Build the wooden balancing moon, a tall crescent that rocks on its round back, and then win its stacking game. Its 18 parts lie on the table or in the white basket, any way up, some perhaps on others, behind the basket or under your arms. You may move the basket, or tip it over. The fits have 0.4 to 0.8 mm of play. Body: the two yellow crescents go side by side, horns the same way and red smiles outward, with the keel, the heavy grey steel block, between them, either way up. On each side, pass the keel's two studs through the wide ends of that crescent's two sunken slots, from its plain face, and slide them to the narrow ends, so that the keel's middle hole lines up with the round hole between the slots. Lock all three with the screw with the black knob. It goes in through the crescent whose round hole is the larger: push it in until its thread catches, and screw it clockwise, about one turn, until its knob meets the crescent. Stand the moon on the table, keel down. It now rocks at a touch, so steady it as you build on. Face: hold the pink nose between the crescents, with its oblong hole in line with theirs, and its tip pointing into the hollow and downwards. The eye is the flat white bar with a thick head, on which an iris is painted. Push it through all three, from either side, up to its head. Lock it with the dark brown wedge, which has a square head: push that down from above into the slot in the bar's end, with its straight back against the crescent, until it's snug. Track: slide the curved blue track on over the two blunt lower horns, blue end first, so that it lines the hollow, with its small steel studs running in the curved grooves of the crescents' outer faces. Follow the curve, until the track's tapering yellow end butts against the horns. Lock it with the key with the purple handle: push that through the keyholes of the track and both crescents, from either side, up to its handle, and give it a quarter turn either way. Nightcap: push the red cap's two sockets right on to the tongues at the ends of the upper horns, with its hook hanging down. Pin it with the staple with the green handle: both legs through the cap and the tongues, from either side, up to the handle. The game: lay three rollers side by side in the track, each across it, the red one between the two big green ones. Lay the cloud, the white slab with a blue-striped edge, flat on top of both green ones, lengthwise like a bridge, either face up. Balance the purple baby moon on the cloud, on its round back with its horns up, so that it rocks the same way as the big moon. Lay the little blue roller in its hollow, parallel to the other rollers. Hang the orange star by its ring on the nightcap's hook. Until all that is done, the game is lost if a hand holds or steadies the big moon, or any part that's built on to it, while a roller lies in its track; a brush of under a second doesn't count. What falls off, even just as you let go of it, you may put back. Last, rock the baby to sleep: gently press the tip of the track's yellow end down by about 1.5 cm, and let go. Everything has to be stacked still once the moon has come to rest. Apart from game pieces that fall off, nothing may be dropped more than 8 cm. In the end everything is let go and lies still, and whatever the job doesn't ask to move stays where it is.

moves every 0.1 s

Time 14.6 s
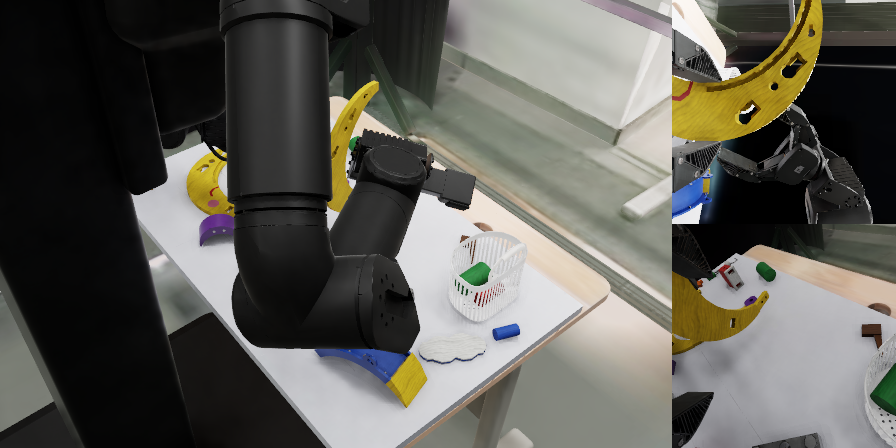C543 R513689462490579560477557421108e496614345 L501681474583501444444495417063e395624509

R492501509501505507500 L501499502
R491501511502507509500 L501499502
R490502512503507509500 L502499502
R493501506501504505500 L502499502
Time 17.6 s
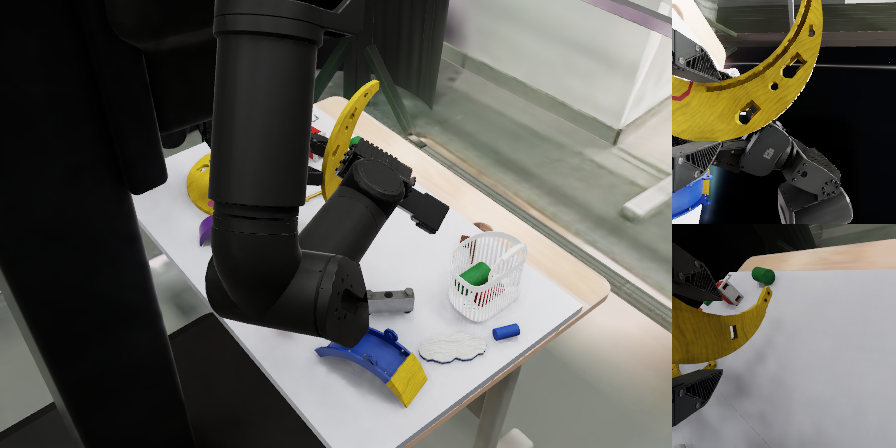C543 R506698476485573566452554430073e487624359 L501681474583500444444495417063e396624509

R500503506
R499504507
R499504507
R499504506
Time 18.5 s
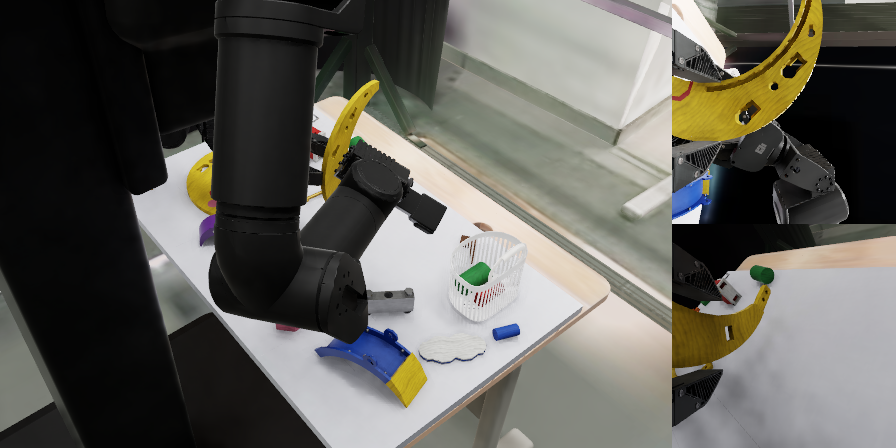C543 R506700479485573567452554430073e488625361 L501681474583500444444495417063e396624509

R500500501500500500460
R500500501500500500460
R500500500500500500460
R499500500500500501460
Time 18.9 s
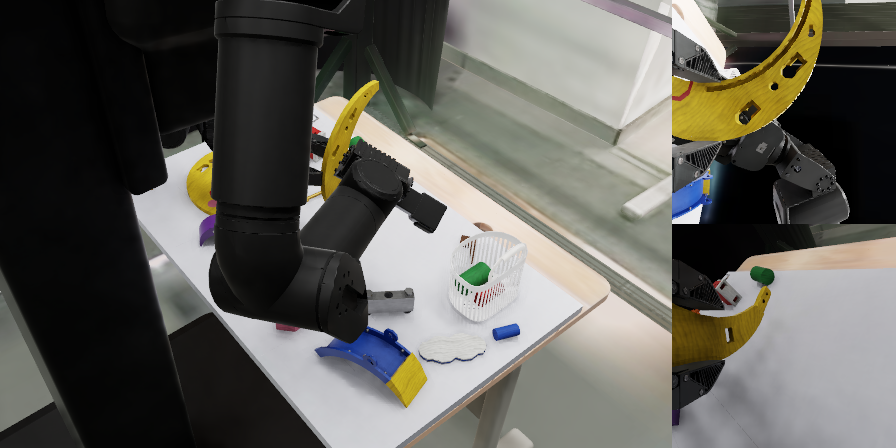C543 R506700479485573567452554430055e488625361 L501681474583501444444495417063e396624509

R499500500500500501460
R499500499500500500460
R500500499
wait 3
L500500500500500500519
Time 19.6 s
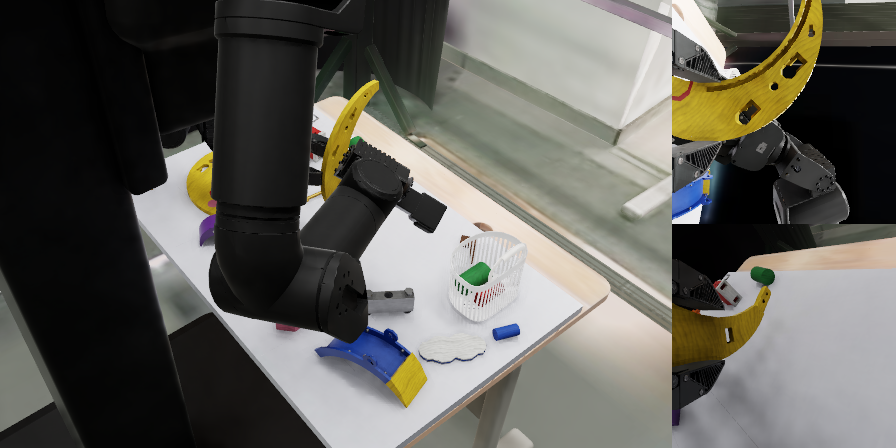C543 R506700479485573567452554431055e488625361 L501681474583500444444495417063e396624510

L500500500500500500519
L500500500500500500516
L500501500500500500507
hold
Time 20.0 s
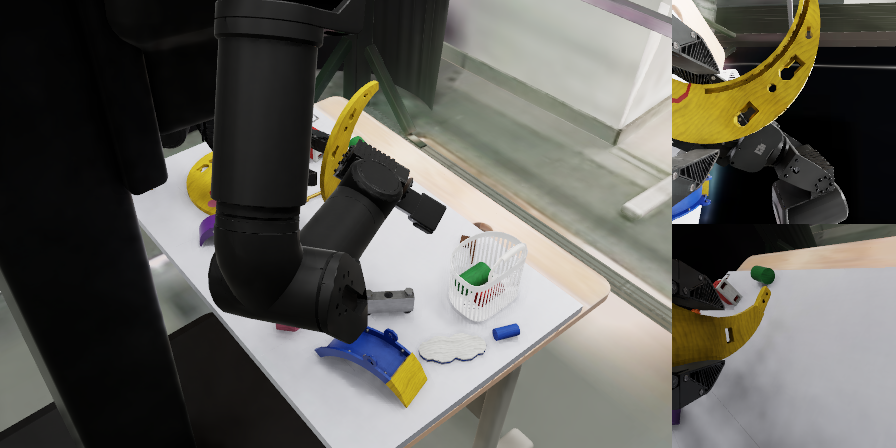C543 R506700479485573567452554430055e488625361 L501681474583500444444496417080e396624510

hold
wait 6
L490500506
L481500512
L476503515
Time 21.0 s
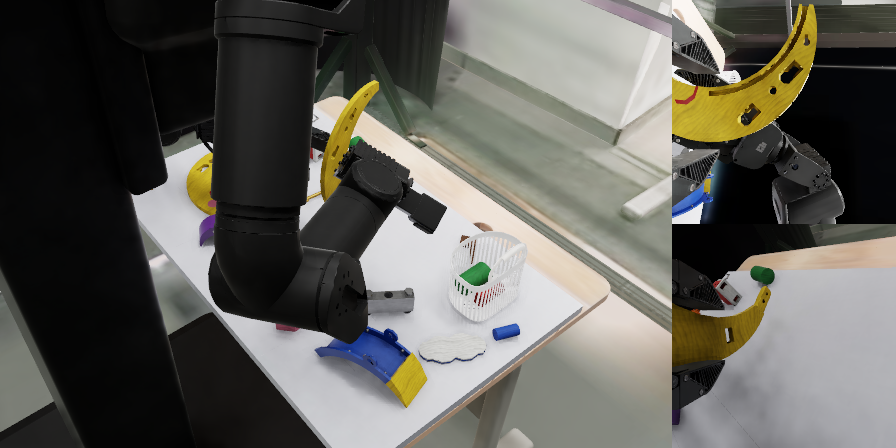C543 R506700479485573567452554430055e488625361 L497680477583500444444496417080e394623510

L479502513
L483502510
L486502508
L489502506
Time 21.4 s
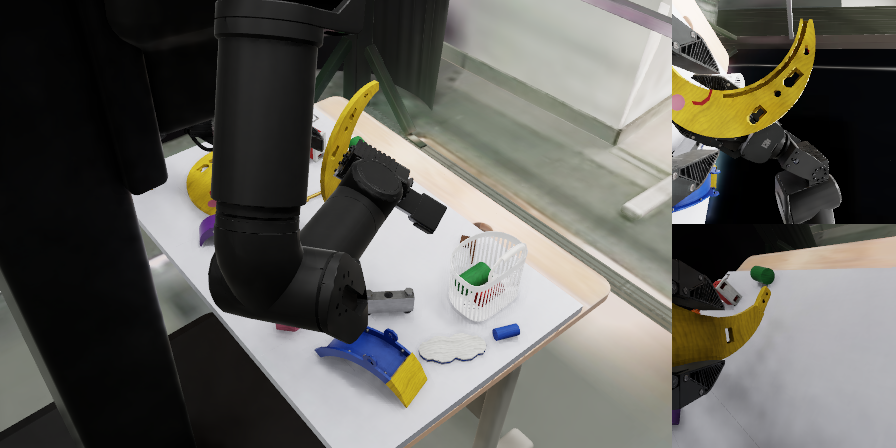C543 R506700479485573567452554430055e488625361 L492680481583500444444496417080e392622512

L490502506
L491502505
L491502504
L492501504
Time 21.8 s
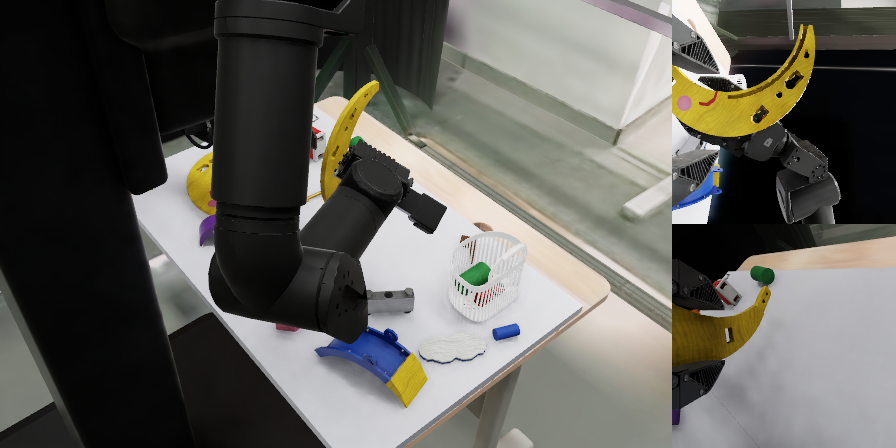C543 R506700479485573567452554430055e488625361 L489680483583500444444496417080e391621512

L492501505
L494501503
L496502501
L497501500
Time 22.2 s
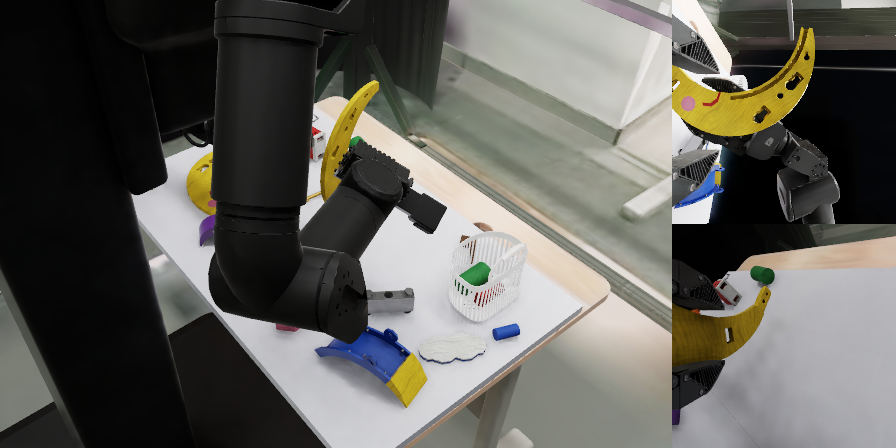C543 R506700479485573567452554430055e488625361 L487681484583500444444496417080e389620513

L498501500
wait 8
R502502501500497494490 L495500509500495506500
R504505501500493487490 L491501518501490512500
R502505501500490484490 L485501519502489513508
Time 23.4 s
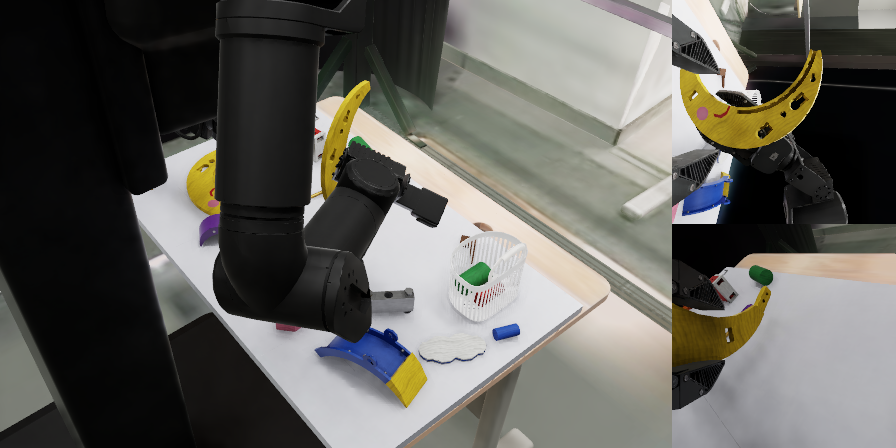C543 R508702479490575566464559428055e489625361 L485682490588511454454491411081e382614517

R502504501500490484490 L486499516502489513508
R502504502501490485490 L486500516501490513509
R502505502501490485490 L487499517501490513506
R503506501500490484490 L488500518501489513507
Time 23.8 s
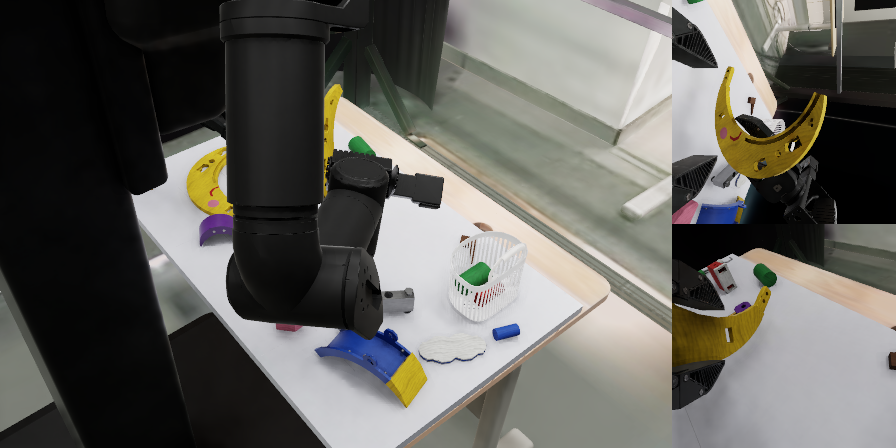C543 R510704479499576565489565425055e492624360 L480683499591529470473486405090e373600525

R502505501500490485490 L488499517501489513505
R502505501500491485490 L487500517502489513507
R503506501500491484490 L487499517502489513505
R501505501500490485490 L488499517501489513507
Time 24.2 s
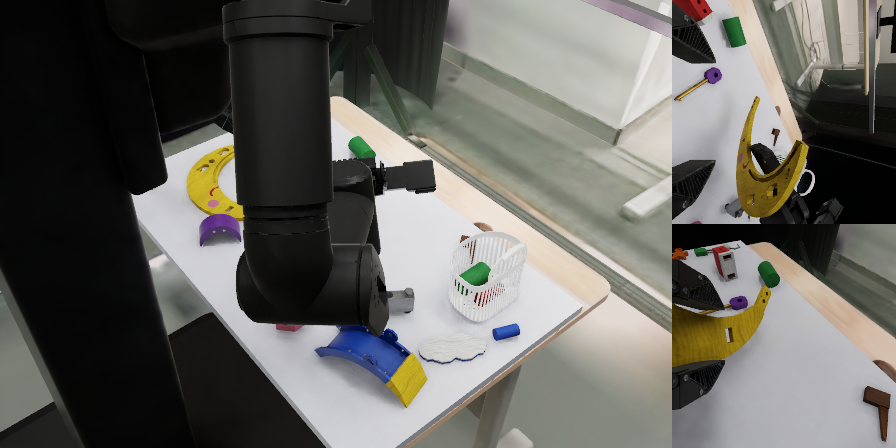C543 R512706480508575566515564425055e494624360 L475683508587548487493486401097e371588532

R502505501500490485490 L489499517501489512505
R503505501501491484490 L489500518501489513507
R502506501501491485490 L488500517501489513505
R502507500500490485490 L489498518502489512506
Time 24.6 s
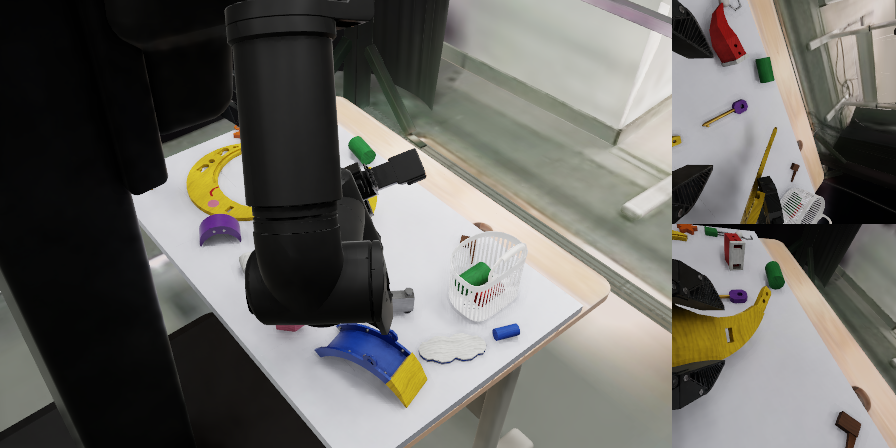C543 R514708480516572568540559429055e496624360 L469684517577564504514489402104e371578537

R504506500500490484490 L489500518502489513500
R503505501500491484490 L490499518501489513500
R502505501500491485490 L492498519502489512500
R501505501500491486490 L492498519502490511500
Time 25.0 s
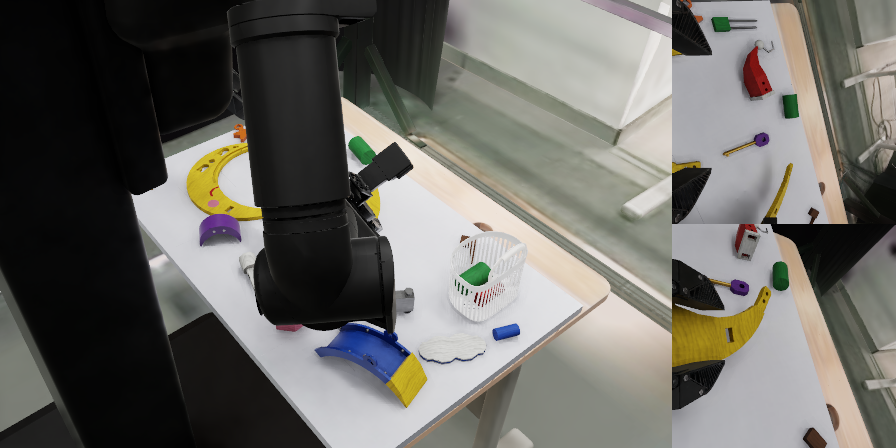C543 R516709480522568570559548435055e498624360 L464685524563576516531495405107e373573540

R502505501500492487490e498501502 L494498516501491509500
R501504501500494491490e497501502 L497497514502493507500
R501504501501494490490 L500498507501497503500
R503504501501492486490 L503498502
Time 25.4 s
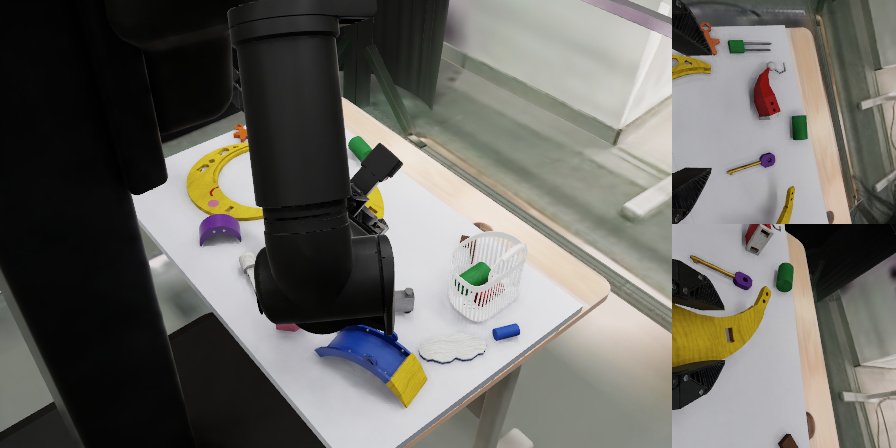C543 R518711480527562573575535443055e498624361 L462684529552582523540500408107e374572541

R501506501500491485490
R502505502500490484490
R502505502501490484490
R502505502501491485490
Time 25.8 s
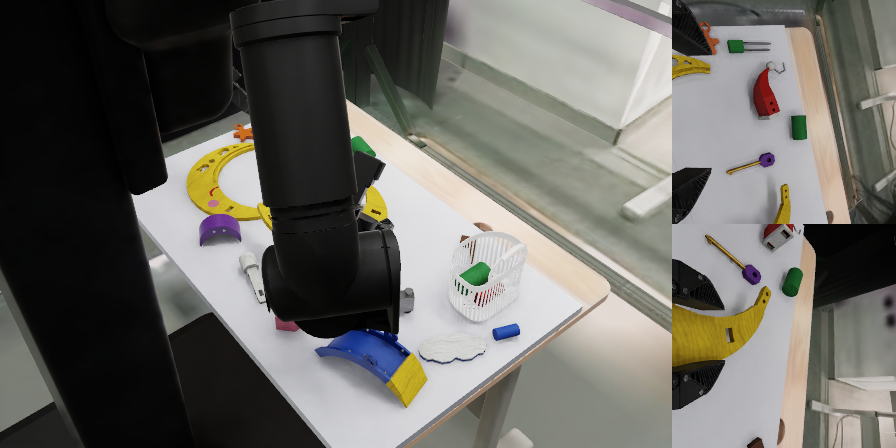C543 R520713481530556577587518453055e499625363 L462684529552582523540500408107e374571541

R502506502500491485490
R502505503500490485490
R501503502500494491490
R499501501
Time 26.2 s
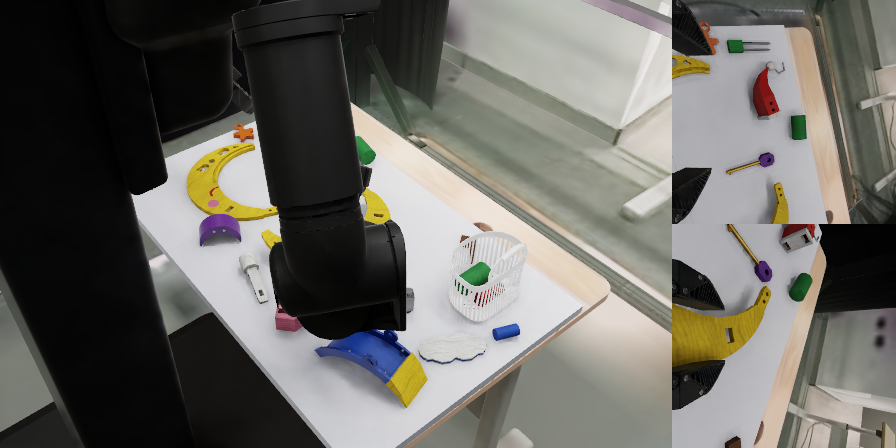C543 R521715481531551580593500464055e501626365 L462684529553582523540500408107e374571541

R497499502
R497499502
R497499502
R497499502
R497499502
R499499501
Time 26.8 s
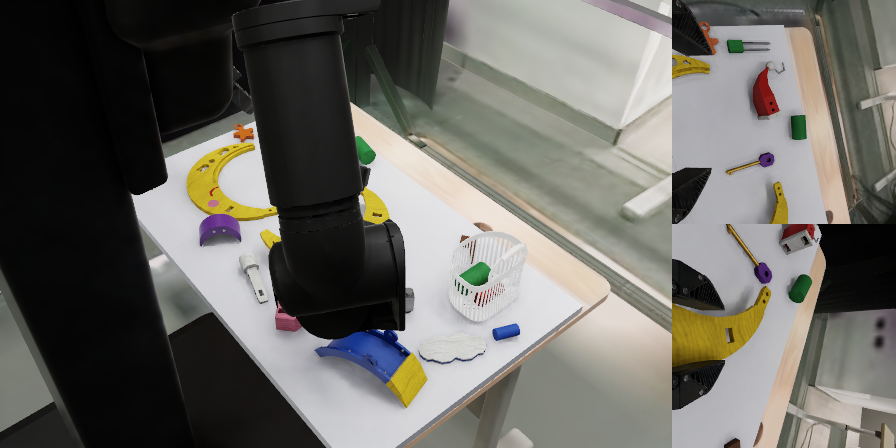C543 R521715481531550581593500464055e501626366 L462684529553582523540500408107e374571541

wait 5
R499505501
R499510501
R499512500
R499510500500500501490
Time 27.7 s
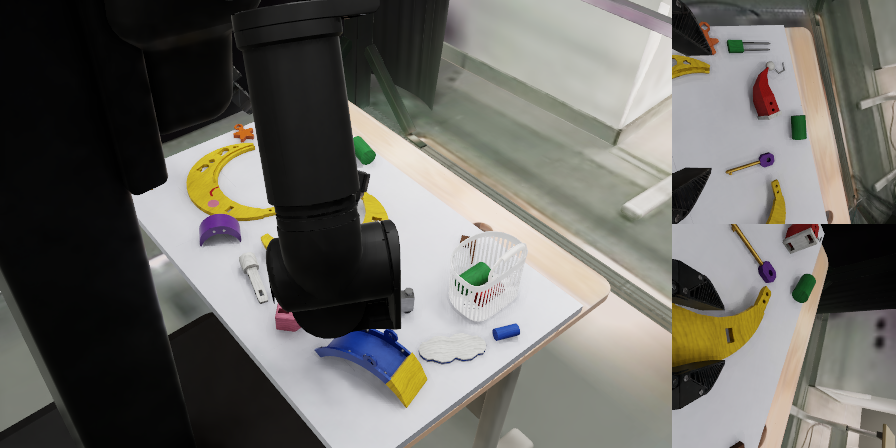C543 R521718481531550581593500464055e500627368 L462684529553582523540500408107e374571541

R499509500
R500506501
R500506500
R499506501
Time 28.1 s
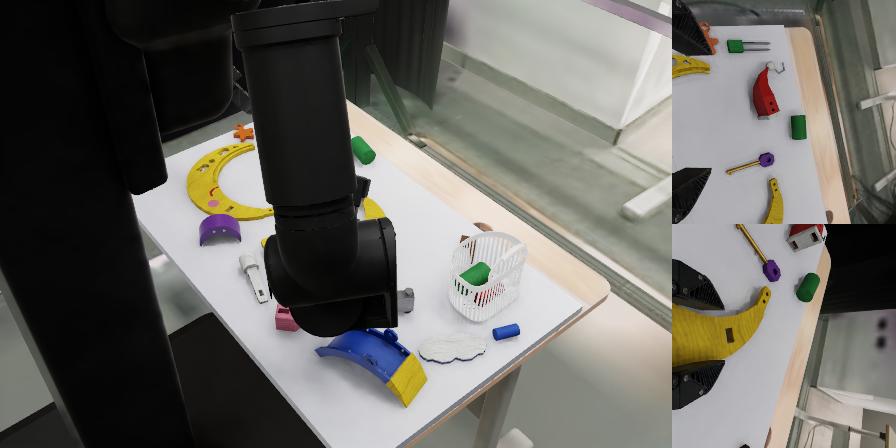C543 R521721481531550581593501464055e499628370 L462684529553582523540500408107e374571541

R499507500
R499504501
hold
hold
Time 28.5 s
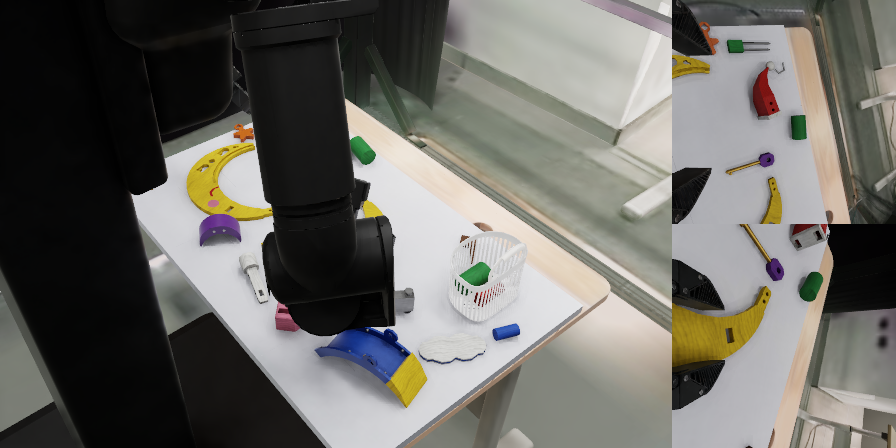C543 R521722481531550581593501464055e498629371 L462684529553582523540500408107e374571541

hold
R499500500500500500519
R499500500500500500519
R500500500500500500517
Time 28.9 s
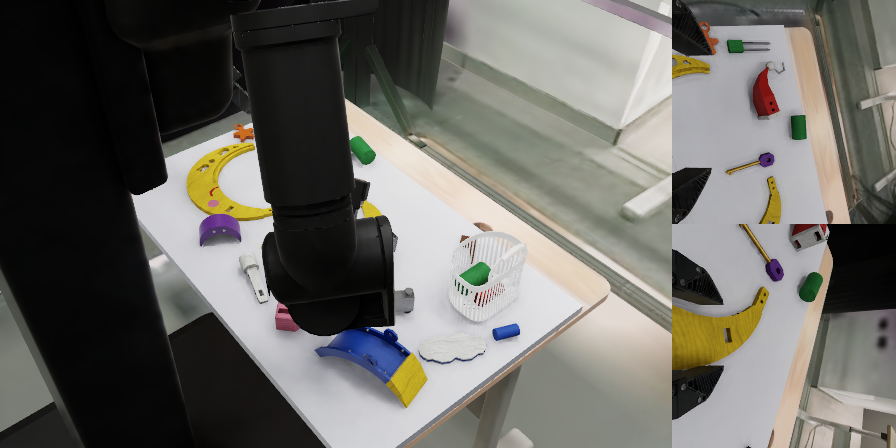C543 R520722481531550581593501464068e498629371 L462684529553582523540500408107e374571541

R500501500500500500507
hold
hold
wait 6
R497493494
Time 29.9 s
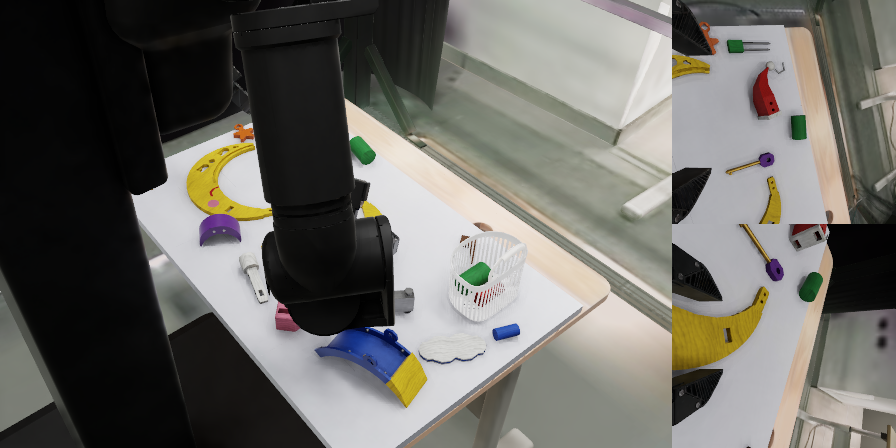C543 R520722481531550581593501464072e499628370 L462684529553582523540500408107e374571541

R495486489
R492477478
R490470472
R492482481
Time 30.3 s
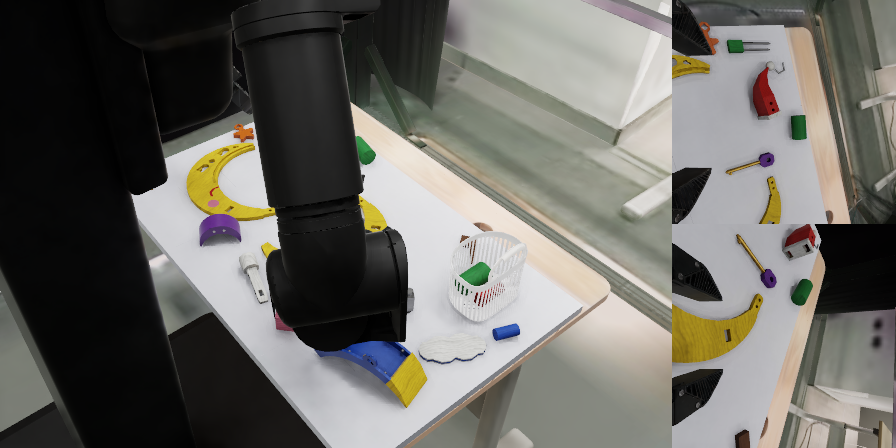C543 R518712474531550581593501464072e501624360 L462684529553582523540500408107e374571541

R496495492
hold
R501501498
R501501498
R501501498
R501501498
R501501498
R501501498
R501501498
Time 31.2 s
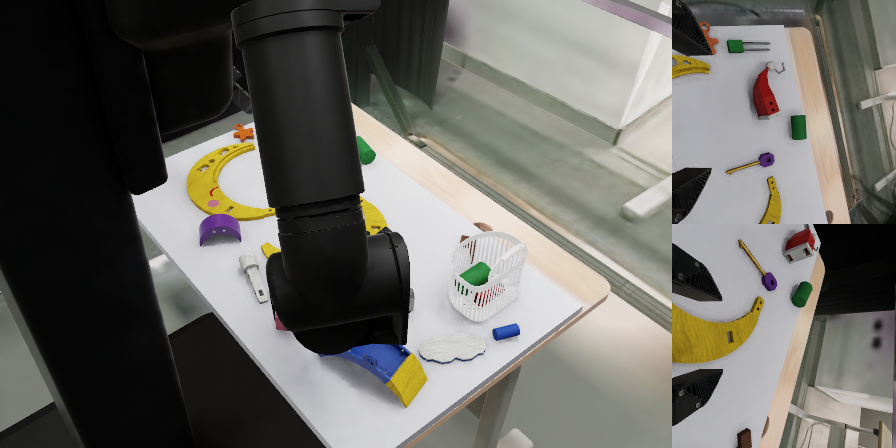C543 R517712473531550581593501464072e501623358 L462684529553582523540500408107e374571541

hold
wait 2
R503500485494495501510
R506499471488491502510
R507497478492493500507
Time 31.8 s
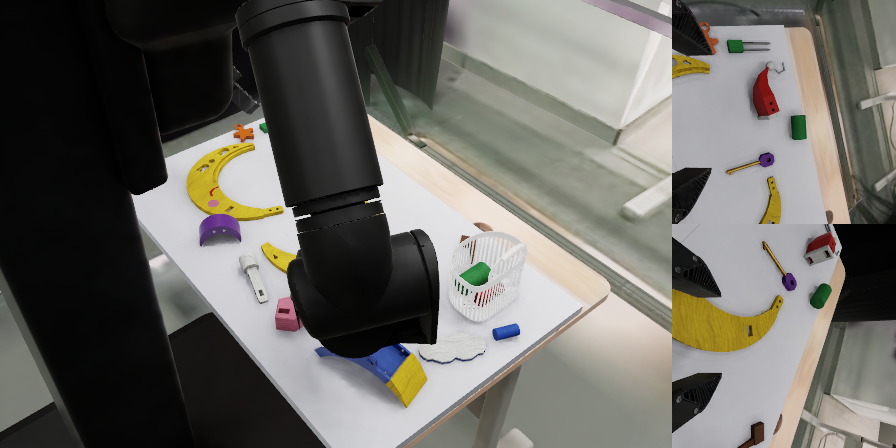C543 R518713466525558577595500470079e506618353 L462684529553582523540500408107e374571541

R505495481492492500512
R503498471488490502510
R507496480493493501507
R507495481493492500512
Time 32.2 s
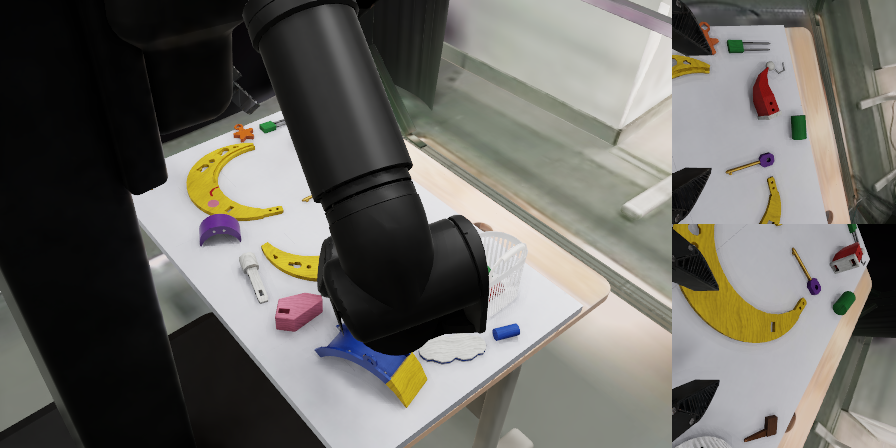C543 R520712456514569571598498482091e516609347 L462684529553582523540500408107e374571541

R505497472489490501510
R507497480492493500508
R506496484493493500511
R504497480492492501508
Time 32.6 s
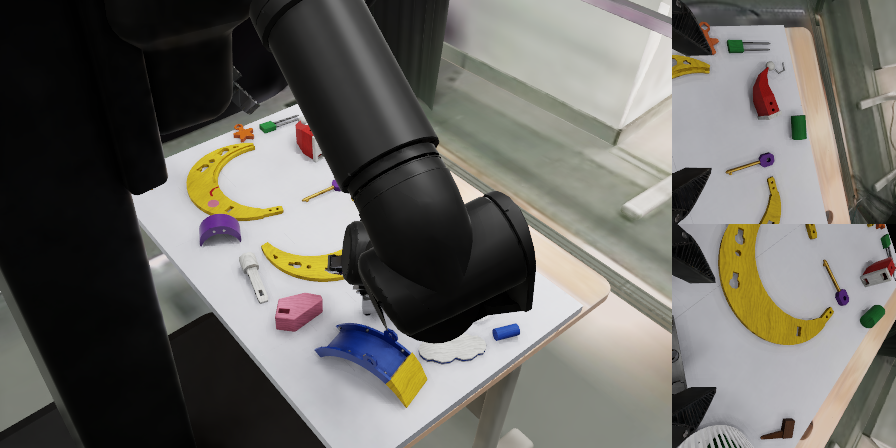C543 R521712446505578562600498494103e523602344 L462684529553582523540500408107e374571541

R508497479492493501506
R504497490496496501500
R504497493497497500500
R502498491496496500500
